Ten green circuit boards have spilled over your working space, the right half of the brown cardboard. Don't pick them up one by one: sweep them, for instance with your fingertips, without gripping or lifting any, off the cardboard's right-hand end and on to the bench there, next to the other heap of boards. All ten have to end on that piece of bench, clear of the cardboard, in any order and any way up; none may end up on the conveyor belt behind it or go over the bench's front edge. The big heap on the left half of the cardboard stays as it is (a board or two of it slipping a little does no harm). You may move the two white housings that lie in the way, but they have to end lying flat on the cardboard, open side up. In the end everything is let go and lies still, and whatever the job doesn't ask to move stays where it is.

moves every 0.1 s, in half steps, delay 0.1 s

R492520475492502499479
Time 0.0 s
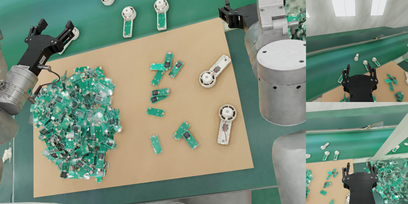C567 R508622331493557582600501507071e524613203 L402626339523529593597497477070e371613200

R483540449482502500479
R468564419472502501485
R465576401468504499500
R460582391464504501500e517482450
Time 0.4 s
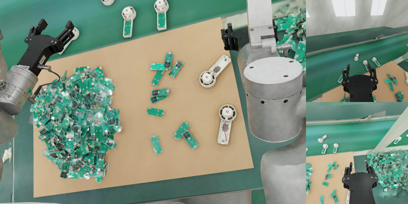C567 R505631320496568573600500505051e521613199 L402626339523529593597497477070e371613200

R460584391464504499500e534476457
R470582392463502495500
R464582391464502497500
R466584393466504497500
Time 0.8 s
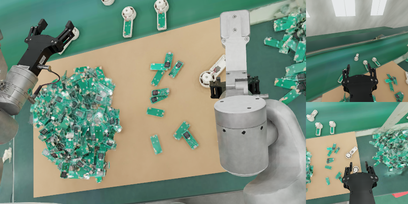C567 R497649296500586551600500501051e523610190 L402626339523529593597497477070e371613200

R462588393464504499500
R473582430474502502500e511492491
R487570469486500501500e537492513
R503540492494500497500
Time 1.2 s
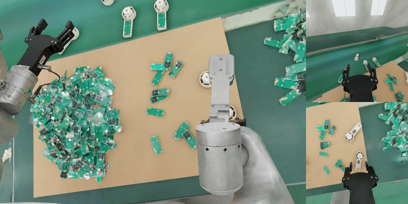C567 R492663282500593536600501498051e522609185 L402626339523529593597497477070e371613200

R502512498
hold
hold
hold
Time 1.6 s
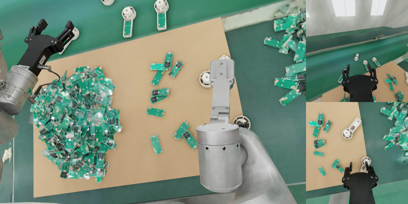C567 R493666281501594534600499498051e524609187 L402626339523529593597497477070e371613200

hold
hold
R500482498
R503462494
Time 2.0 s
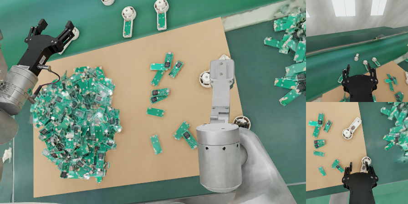C567 R492665281501594534600499499051e526608186 L402626339523529593597497477070e371613200

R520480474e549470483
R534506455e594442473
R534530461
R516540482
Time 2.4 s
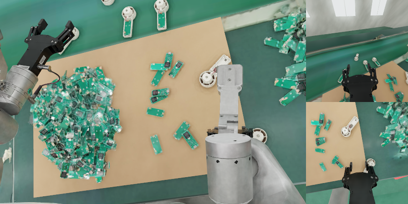C567 R496663277500594535600501498051e532604184 L402626339523529593597497477070e371613200

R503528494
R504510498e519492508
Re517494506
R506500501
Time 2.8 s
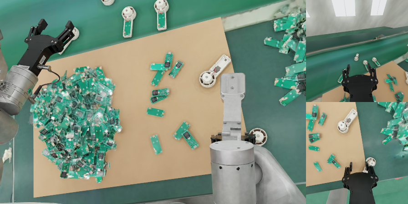C567 R496668275501594534600500498051e537601184 L402626339523529593597497477070e371613200

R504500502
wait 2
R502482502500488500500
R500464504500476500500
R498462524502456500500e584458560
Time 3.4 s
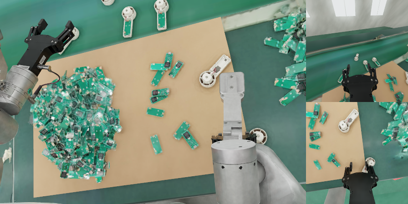C567 R496666275499594534600500504051e540599186 L402626339523529593597497477070e371613200

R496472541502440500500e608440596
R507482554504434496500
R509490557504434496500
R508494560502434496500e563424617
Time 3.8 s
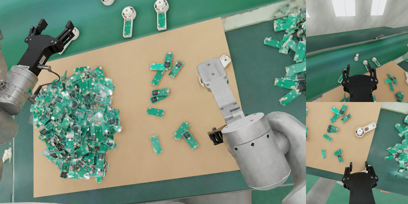C567 R493662281482594530590503544051e556589202 L402626339523529593597497477070e371613200

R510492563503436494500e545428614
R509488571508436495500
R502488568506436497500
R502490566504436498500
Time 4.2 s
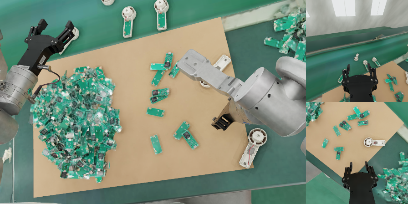C567 R492662290471594518558502581051e564577223 L402626339523529593597497477070e371613200

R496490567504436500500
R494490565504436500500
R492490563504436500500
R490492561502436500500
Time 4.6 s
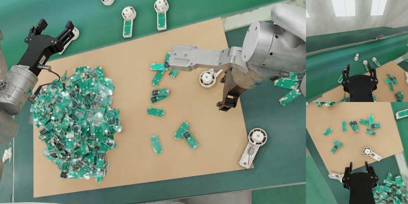C567 R492662301466594504515501599051e561574238 L402626339523529593597497477070e371613200

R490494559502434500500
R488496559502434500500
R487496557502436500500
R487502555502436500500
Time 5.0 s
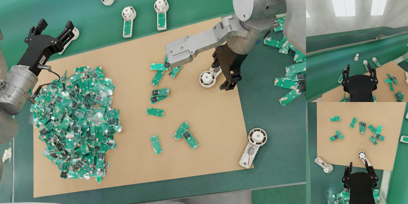C567 R491661311468594488467501595051e553573254 L402626339523529593597497477070e371613200

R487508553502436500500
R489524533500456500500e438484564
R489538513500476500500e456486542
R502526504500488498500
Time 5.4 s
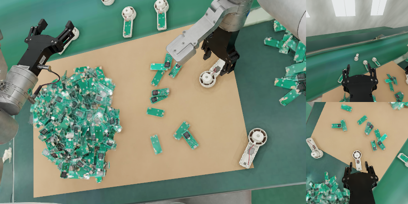C567 R489666319474594477434500575051e540573267 L402626339523529593597497477070e371613200

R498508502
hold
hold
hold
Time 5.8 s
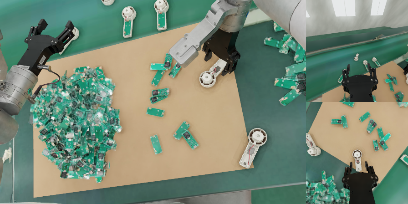C567 R489667319474594477433500574051e538573268 L402626339523529593597497477070e371613200

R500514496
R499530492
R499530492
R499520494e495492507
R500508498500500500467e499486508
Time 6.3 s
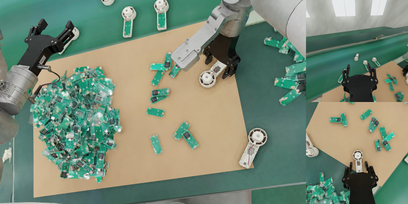C567 R489672318474594476433500574051e537573269 L402626339523529593597497477070e371613200

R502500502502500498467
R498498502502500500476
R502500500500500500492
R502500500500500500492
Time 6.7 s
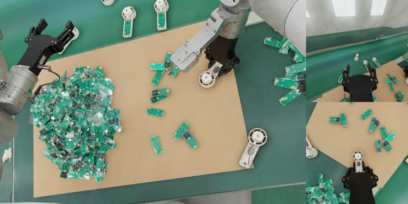C567 R489672318474594477433500574026e537572270 L402626339523529593597497477070e371613200

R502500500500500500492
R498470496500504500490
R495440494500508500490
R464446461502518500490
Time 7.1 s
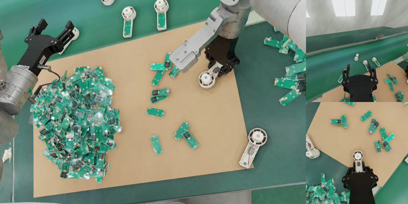C567 R489668317474594477434501575026e539571268 L402626339523529593597497477070e371613200

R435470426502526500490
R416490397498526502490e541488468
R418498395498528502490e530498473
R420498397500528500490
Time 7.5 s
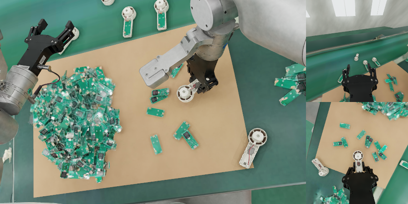C567 R475663303471594483450500587026e547568263 L402626339523529593597497477070e371613200

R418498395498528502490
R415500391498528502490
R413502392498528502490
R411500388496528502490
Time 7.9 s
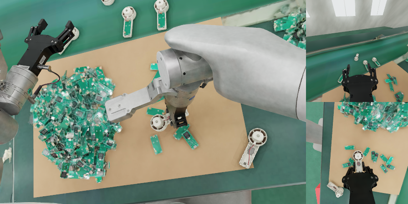C567 R460663285468594492471499596026e549573259 L402626339523529593597497477070e371613200

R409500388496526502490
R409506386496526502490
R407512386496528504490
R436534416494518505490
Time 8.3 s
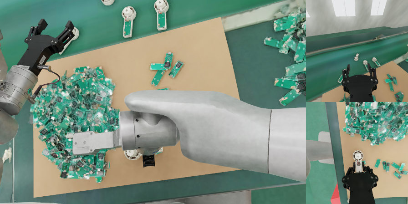C567 R444664266468595500493497600026e543587253 L402626339523529593597497477070e371613200

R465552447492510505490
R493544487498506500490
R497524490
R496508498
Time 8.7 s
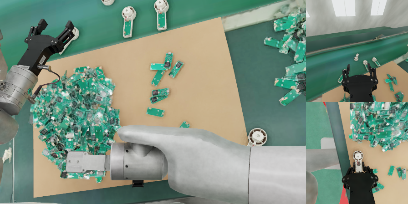C567 R438671258466594500500500600026e538598246 L402626339523529593597497477070e371613200

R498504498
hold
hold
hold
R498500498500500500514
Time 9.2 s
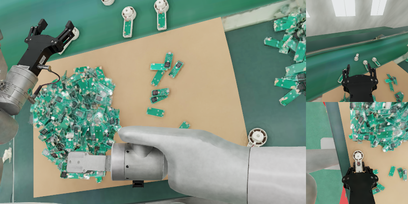C567 R437672258466594500500500600026e538598245 L402626339523529593597497477070e371613200

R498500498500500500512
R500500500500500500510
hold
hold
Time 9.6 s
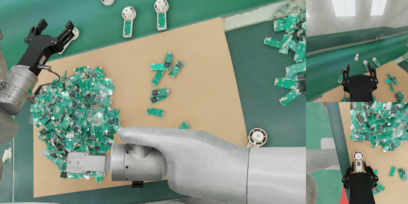C567 R437672258466594500500500600037e538598246 L402626339523529593597497477070e371613200

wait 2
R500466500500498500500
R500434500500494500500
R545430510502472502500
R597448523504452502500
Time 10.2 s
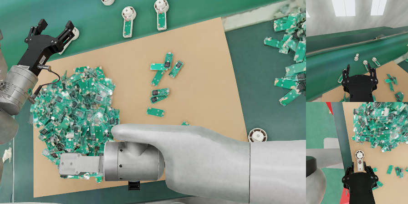C567 R438664256465594496494502600037e540593249 L402626339523529593597497477070e371613200

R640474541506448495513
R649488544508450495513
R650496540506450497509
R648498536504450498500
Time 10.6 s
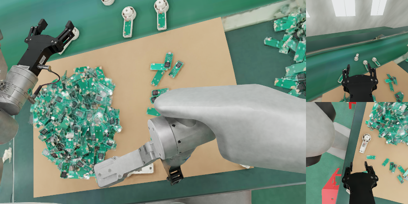C567 R465659259468593482451500587049e557567252 L402626339523529593597497477070e371613200

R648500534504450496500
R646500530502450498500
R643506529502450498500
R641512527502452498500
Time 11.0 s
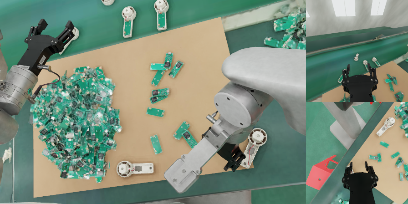C567 R491660263477594474424500566049e564556245 L402626339523529593597497477070e371613200

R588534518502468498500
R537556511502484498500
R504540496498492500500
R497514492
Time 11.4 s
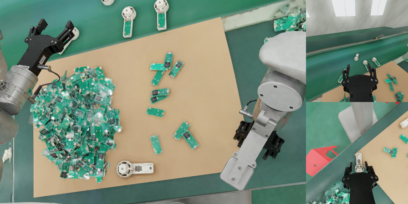C567 R506667267484594471413500549049e565555243 L402626339523529593597497477070e371613200

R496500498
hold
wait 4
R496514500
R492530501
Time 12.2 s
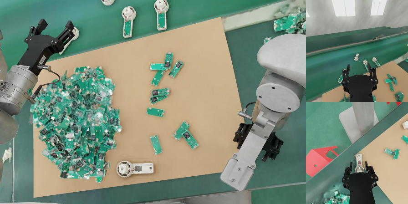C567 R506669266484594470412500548049e564557245 L402626339523529593597497477070e371613200

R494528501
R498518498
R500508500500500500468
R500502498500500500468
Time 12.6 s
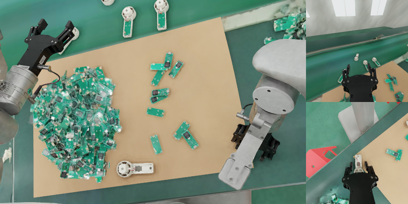C567 R505672267484594470412500548045e563558247 L402626339523529593597497477070e371613200

R500500500500500500477
R500500500500500500492
R500500500500500500492
R500500500500500500492
R498472504500504500490
R499442506500510500490
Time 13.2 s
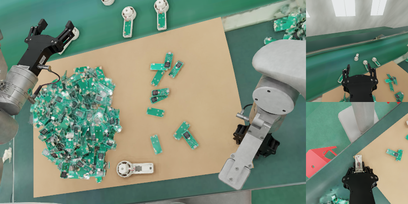C567 R504671266483594469413501549025e563558247 L402626339523529593597497477070e371613200

R479448558502530500490
R463468602504546500490
R454488625504550500490
R453496621502550500490
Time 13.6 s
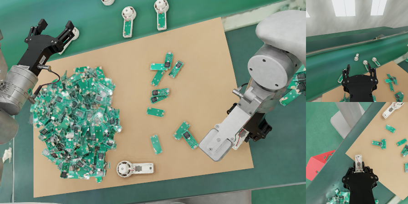C567 R498663282475594476430500572025e561557250 L402626339523529593597497477070e371613200

R451500621502550500490
R449500617500550500490
R449500617500550500490
R449500617502550500490
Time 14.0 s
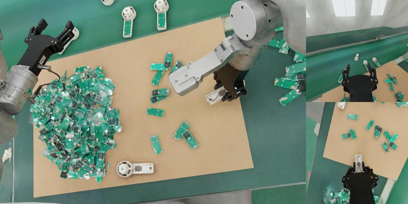C567 R489663306469594486462501592025e553561259 L402626339523529593597497477070e371613200

R447500618502550500490e446538541
R447500616500550502490e439540540
R444506612498552502490
R446508614500552500490
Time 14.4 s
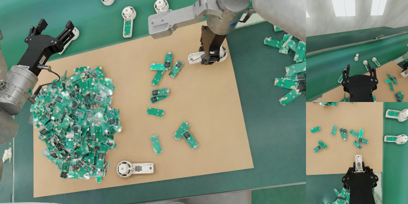C567 R480664330466594499499500600025e542568268 L402626339523529593597497477070e371613200

R459524576500534502490
R475542536500520502490
R491540509500510500490
R494522501
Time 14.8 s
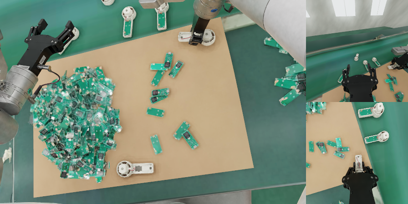C567 R475669341466594506516500599025e533572272 L402626339523529593597497477070e371613200

R498506500
hold
hold
hold
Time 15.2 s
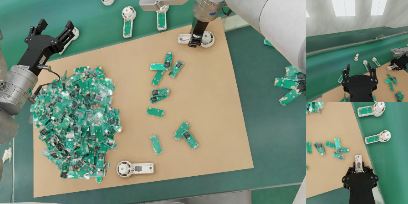C567 R475670341466594506517500599025e531573272 L402626339523529593597497477070e371613200

R500502500500500500514
R500502500500500500513
R500500500500500500510
hold
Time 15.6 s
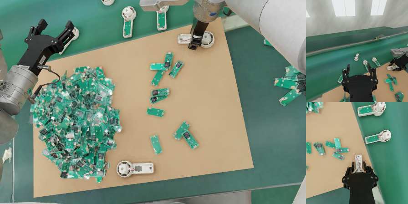C567 R475670340466594506517500599036e531574272 L402626339523529593597497477070e371613200

hold
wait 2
R500466500
R500432500500498502500
R455428492503494510500
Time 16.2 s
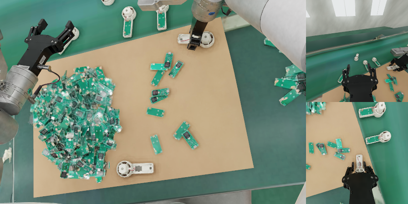C567 R474667340466594505516500599037e532573272 L402626339523529593597497477070e371613200

R410444480506490518500
R376472463506486520488
R370494460506486520488
R371526458504484520492
